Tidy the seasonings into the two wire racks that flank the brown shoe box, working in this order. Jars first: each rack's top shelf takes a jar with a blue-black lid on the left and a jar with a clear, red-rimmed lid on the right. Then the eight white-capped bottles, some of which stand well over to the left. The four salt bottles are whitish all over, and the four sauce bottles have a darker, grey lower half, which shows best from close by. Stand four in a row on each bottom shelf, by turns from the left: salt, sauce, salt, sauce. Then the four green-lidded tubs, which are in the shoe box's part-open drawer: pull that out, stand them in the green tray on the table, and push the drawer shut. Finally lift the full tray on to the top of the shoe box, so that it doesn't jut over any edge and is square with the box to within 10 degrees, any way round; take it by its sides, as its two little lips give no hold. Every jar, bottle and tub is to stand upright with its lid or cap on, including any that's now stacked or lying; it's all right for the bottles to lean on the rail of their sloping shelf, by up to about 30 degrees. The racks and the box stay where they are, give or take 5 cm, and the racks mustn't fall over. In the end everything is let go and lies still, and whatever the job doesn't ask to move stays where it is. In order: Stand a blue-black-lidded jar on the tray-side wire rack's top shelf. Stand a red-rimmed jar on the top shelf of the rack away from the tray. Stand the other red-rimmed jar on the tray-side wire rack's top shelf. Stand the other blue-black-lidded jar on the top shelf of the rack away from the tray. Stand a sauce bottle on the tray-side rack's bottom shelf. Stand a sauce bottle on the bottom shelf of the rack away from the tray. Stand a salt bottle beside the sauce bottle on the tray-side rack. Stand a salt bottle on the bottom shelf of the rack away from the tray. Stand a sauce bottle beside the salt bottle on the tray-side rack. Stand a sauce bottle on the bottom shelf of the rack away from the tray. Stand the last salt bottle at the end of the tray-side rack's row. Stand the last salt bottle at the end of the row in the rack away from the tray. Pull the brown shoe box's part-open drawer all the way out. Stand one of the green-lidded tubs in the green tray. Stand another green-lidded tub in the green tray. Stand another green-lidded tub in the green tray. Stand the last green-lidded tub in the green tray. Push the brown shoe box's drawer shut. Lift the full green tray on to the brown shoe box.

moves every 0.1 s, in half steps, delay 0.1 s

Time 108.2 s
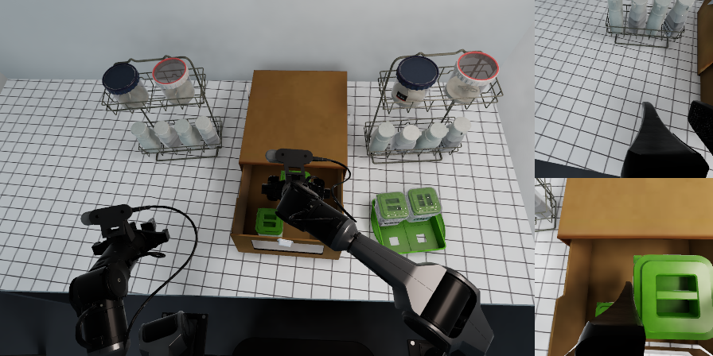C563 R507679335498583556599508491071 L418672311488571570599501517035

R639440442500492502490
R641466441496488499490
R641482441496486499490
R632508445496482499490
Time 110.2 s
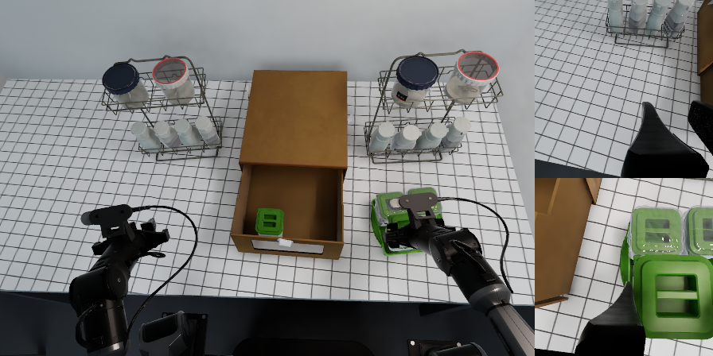C563 R565699314496589546600501507071 L418672311488571570599501517035

R499494506
R499494504
R499494504
R500496502
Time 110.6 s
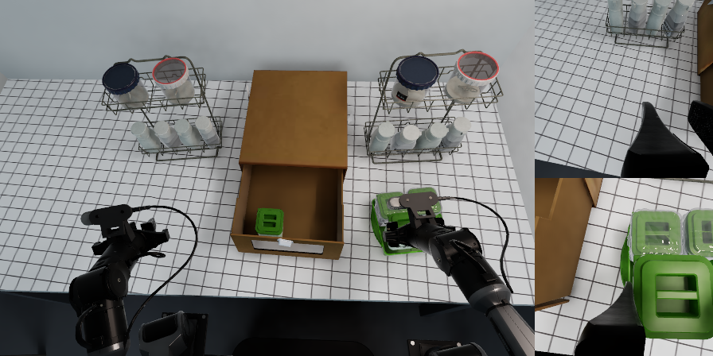C563 R565698314496588547600501507071 L418672311488571570599501517035

hold
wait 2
R505518505504498499490
R509536512506498499490
R510548511
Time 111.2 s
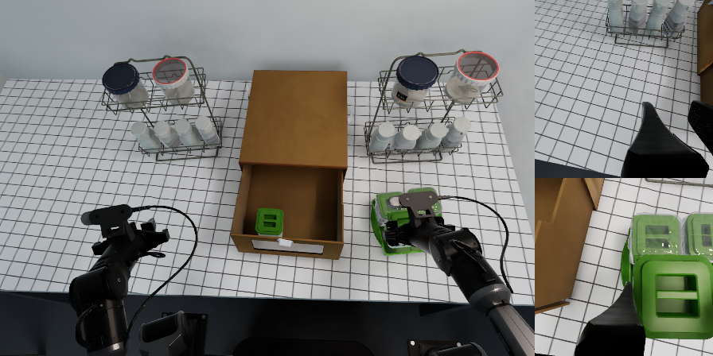C563 R565699316495586550600501508071 L418672311488571570599501517035

R510554502
R507552497
R505550495
R505548495
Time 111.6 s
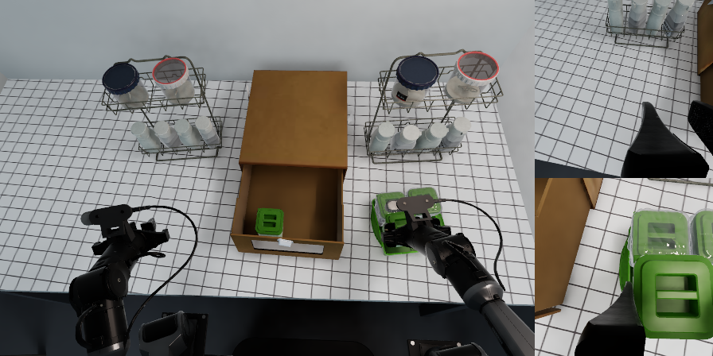C563 R565705317495586551600501509071 L418672311488571570599501517035

R505546495
R505544495
R505542495
R504532493
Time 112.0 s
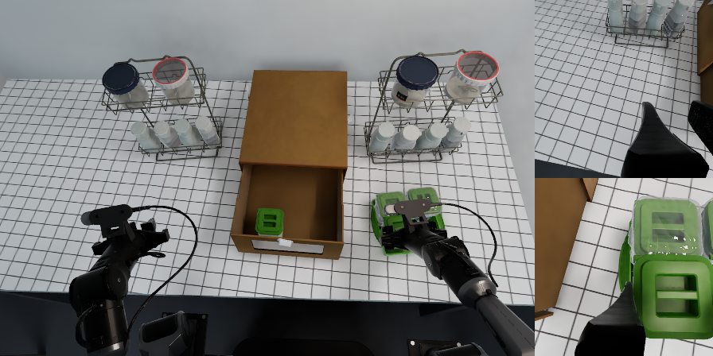C563 R565710317495586551600501509071 L418672311488571570599501517035

R504522493
R504516493
R504514493
R504514493
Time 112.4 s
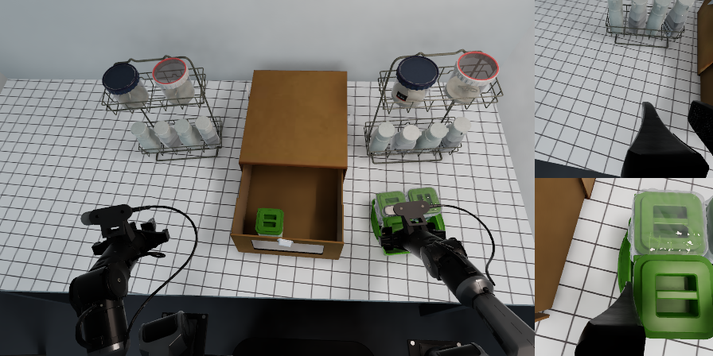C563 R566712317495586551600501508071 L418672311488571570599501517035

R504514493
R504512493
R501508494
R501504496
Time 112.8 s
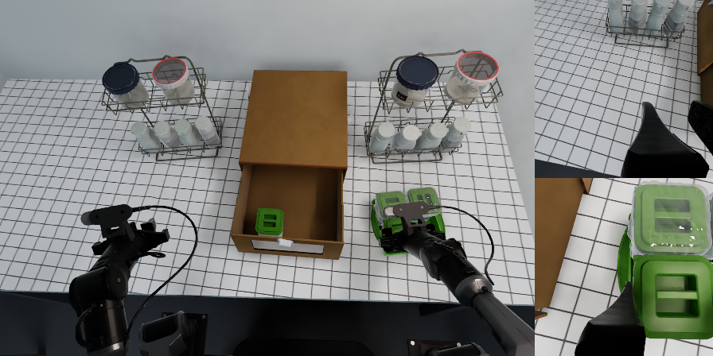C563 R566713316495586550600501508071 L418672311488571570599501517035

hold
hold
R500500498500500500514
R500500498500500500509
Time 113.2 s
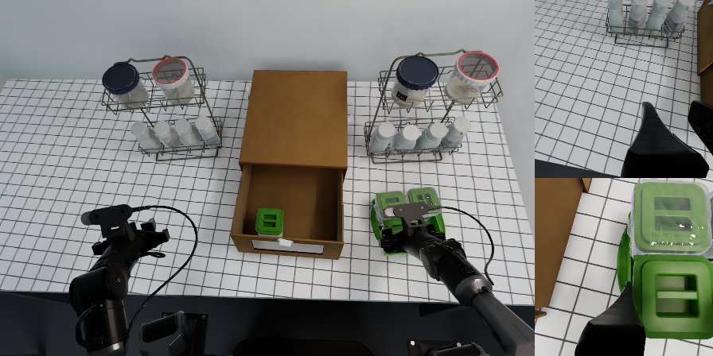C563 R566713316495586550600501508072 L418672311488571570599501517035

R500500498500500500507
hold
R501502496
R501502496
R501502496
hold
R503484488
R503466478
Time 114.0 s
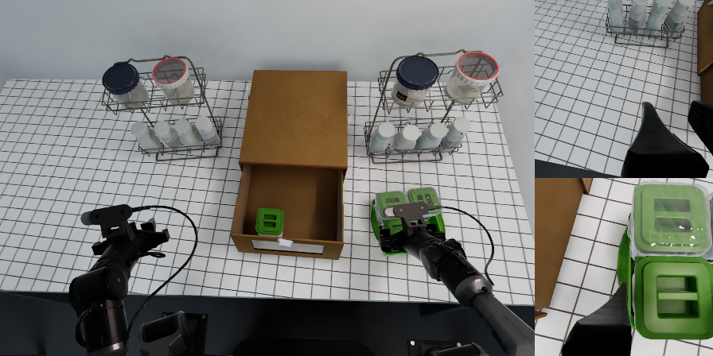C563 R566713316495586551600501508080 L418672311488571570599501517035

R501452469
R496444466
R474434471493500503500
R452430476490500506500
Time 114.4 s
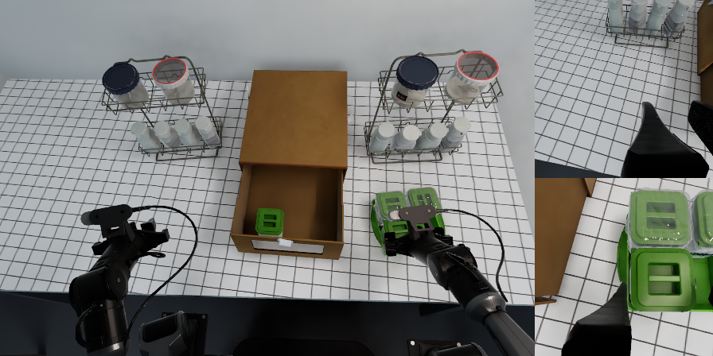C563 R566705312495586551600500508080 L418672311488571570599501517035

R416432490488500507500
R387436498486502509500
R366448509484504507500
R357464515485506505500
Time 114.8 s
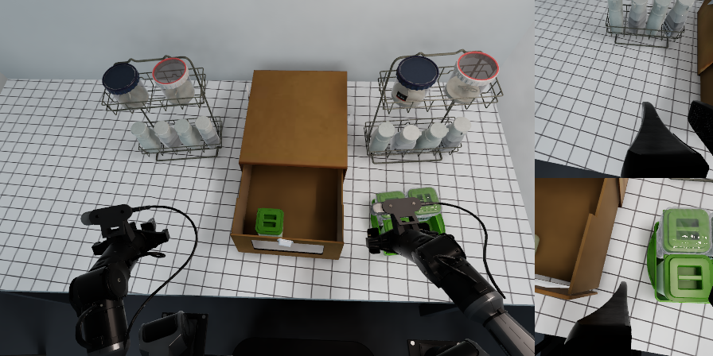C563 R548693311490589545599506509080 L418672311488571570599501517035

R350478518487508501500
R347488519492508500500
R347496519494510501508
R347504521498512501508
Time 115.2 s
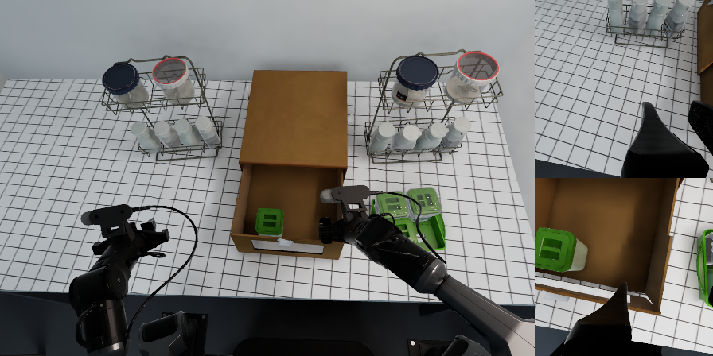C563 R522690315490591541599509506083 L418672311488571570599501517035

R349510520500512502505
R354512519503512503500
R371514517503512503500
R388514515505510503500
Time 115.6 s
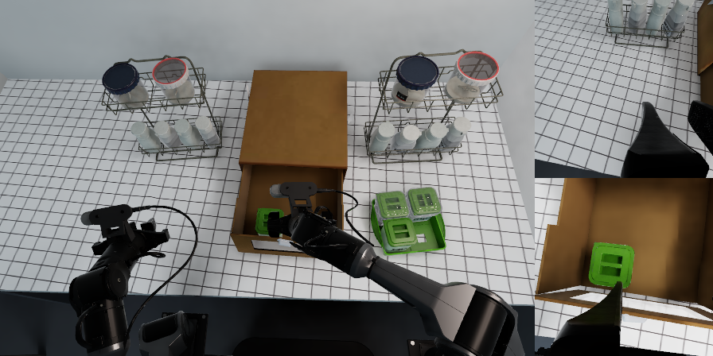C563 R496692318489590543599512500087 L418672311488571570599501517035

R415512511504508501500
R437508508504508501500
R466506504
R487502501
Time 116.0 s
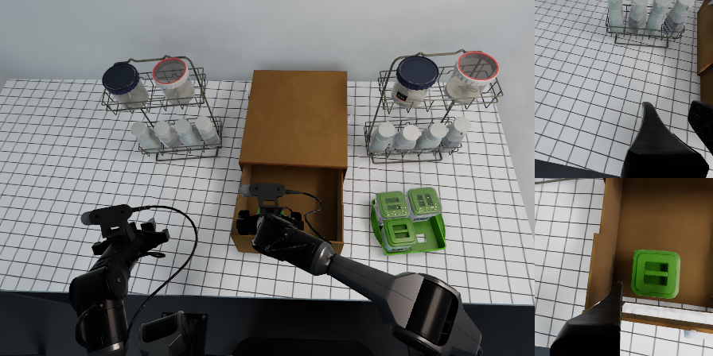C563 R484693320488588546599514497087 L418672311488571570599501517035

hold
hold
hold
hold
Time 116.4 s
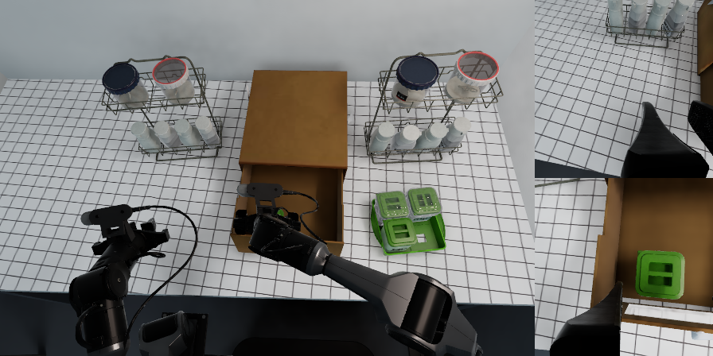C563 R483693320489588546599514496087 L418672311488571570599501517035

hold
hold
hold
hold
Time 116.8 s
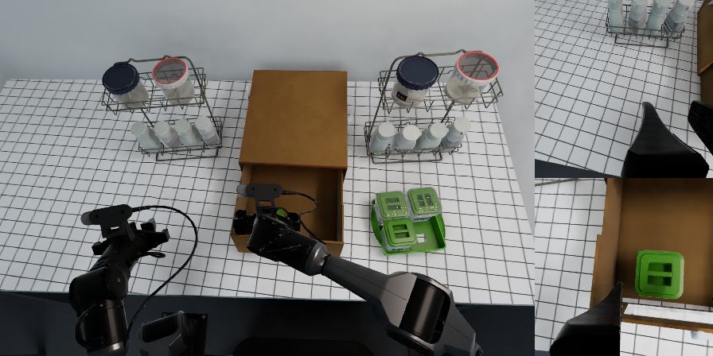C563 R483693320490588546599513496087 L418672311488571570599501517035

hold
R502522509497502495500
R502542519496504491500
R506562528495506488500
R509568533493506486500
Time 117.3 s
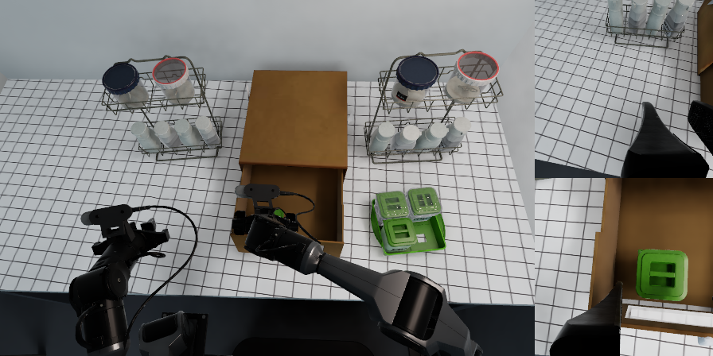C563 R482699321494589544599509495087 L418672311488571570599501517035

R512566536495506488500
R512560536495506488500
R511552531496506491500
R508544529496504493500
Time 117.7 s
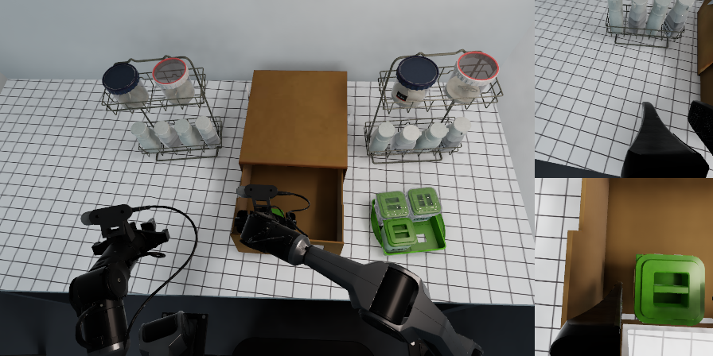C563 R483710326501591541600503492087 L418672311488571570599501517035

R508526520497502495500
R507512512
R506502508
R507498506
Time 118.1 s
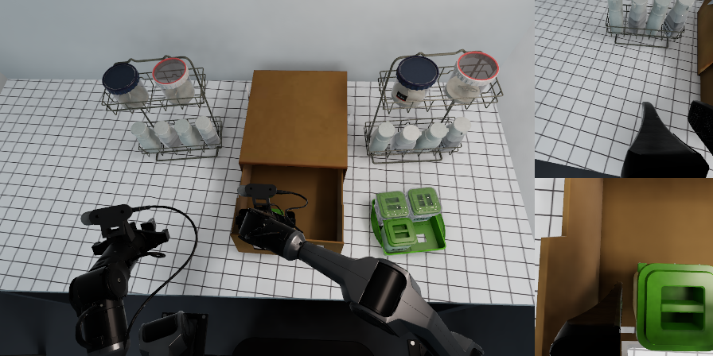C563 R484713328503591541600500491087 L418672311488571570599501517035

R507498506
R507500506
R505500505500502500460
R503500503500502500460
R502500500500502500460
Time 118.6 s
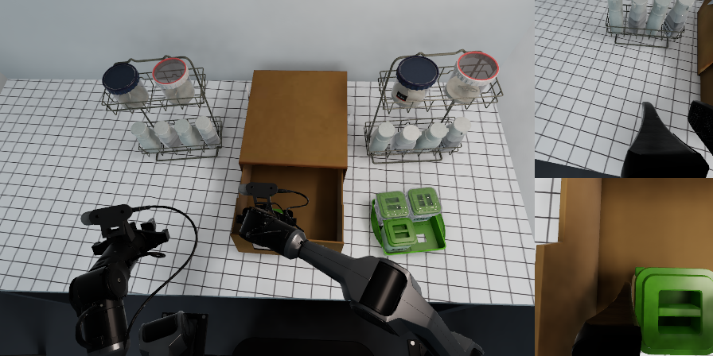C563 R484713328504591541600500491070 L418672311488571570599501517035

R500500500500500500460
R500500500500500500460
R500500500500500500460
hold
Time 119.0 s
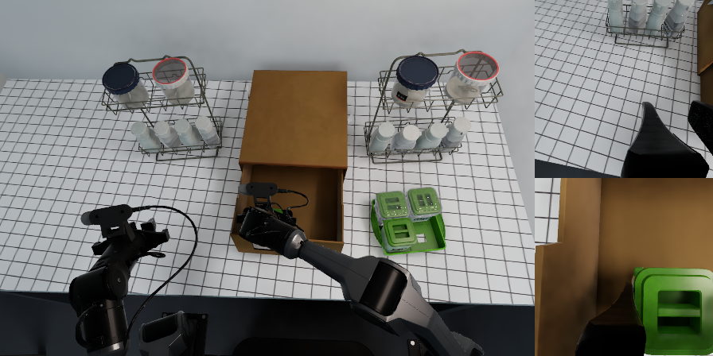C563 R484713328504591541600500491070 L418672311488571570599501517035

hold
R500476500501500504490 L524518493492508490500
R502454500504498507490 L548534487486514482500
R515428508505496512490 L590564474472528471500
R527402517509496514490 L621590465461540464500
R553380521508494516490 L640600457458548468500
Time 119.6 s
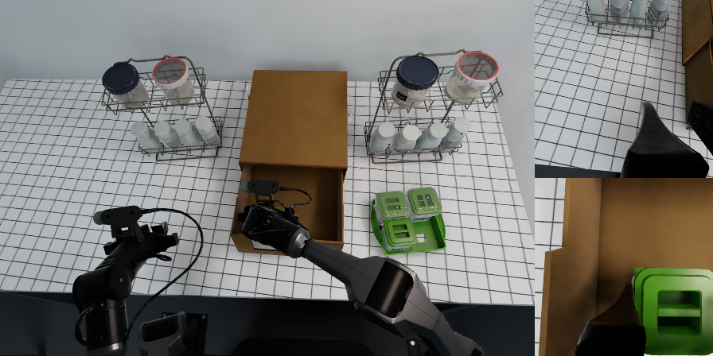C563 R487706329501591542600503491070 L430678309505578563599491503035

R575370520509492514490 L647598453460552476500
R598372511508488510490 L638586455471550491500
R609378501508486508490 L626572464482546500500
R619390491507484506490 L618564472496542509500
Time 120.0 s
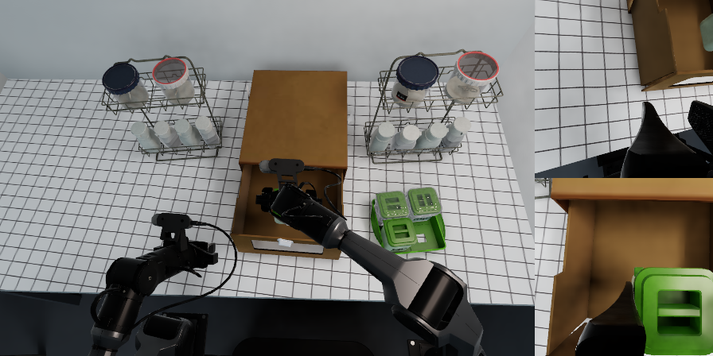C563 R502687332494589545599509495070 L454692302529586541595480475035

R625400484507482504490 L617560476503542515500
R634418480506482499490 L615556482512540517500
R639434477507482497490 L611552491518538519500
R646460473503482495490 L591542499521532517465
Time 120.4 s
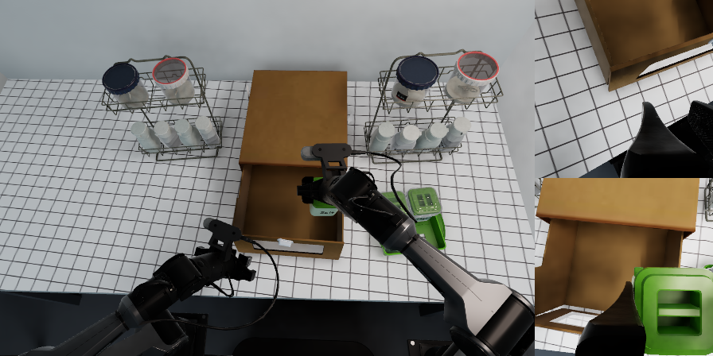C563 R525673330491589545600508503070 L473702298530588536587490451035

R647478471500482490490 L573532505519528515465
R647498471499484487490 L543514508515516508480
R645510471499486485490 L523502507508508502500
R640524472497488485490 L507498504
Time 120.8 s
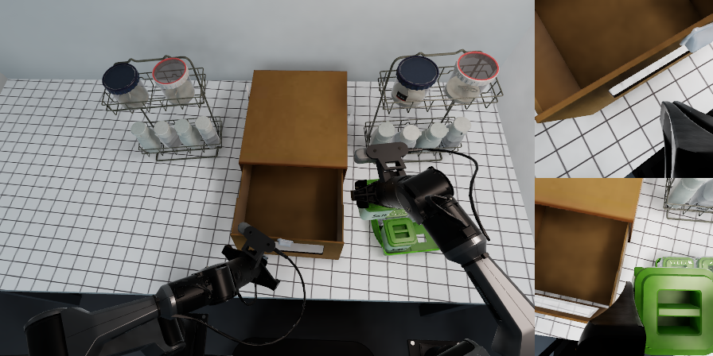C563 R552673325495591542600501509070 L482707299528587539581501441000

R636530475497488487490 L503498503
R613534482500490490490
R595534490504492493490
R568528498507494497490
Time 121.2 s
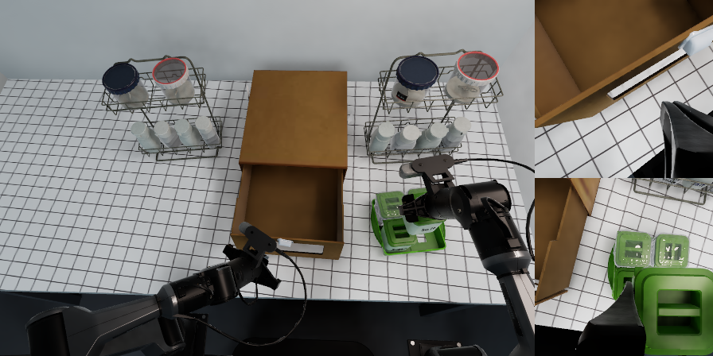C563 R574680319501594535599494513070 L482707299528587540581500441000

R550524504509496498490
R525508508510496500490
R507498512510498500490
R497488514510498500490
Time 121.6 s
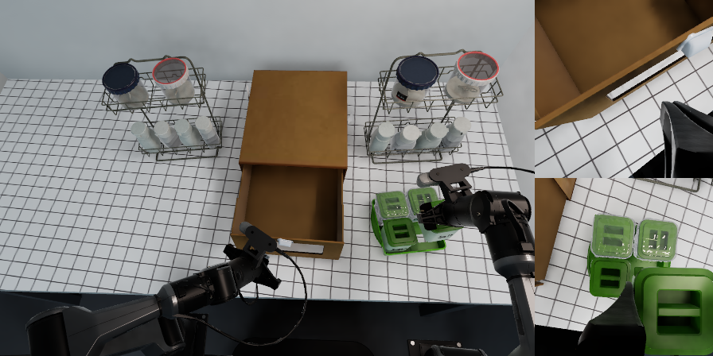C563 R581685318501594534599493515070 L482706299529587540581500441000

R495488513512500503490
R495488513510500502490
R495488513510500502490
R497490512508500500490
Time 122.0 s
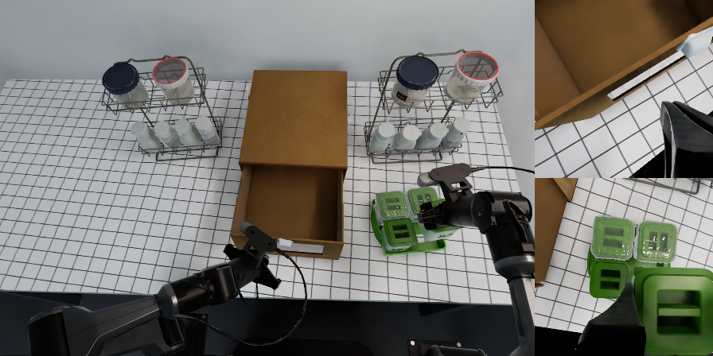C563 R581684318501593536599494514070 L482706299529587540581500441000

R498492508506500499490
R497494503
hold
hold
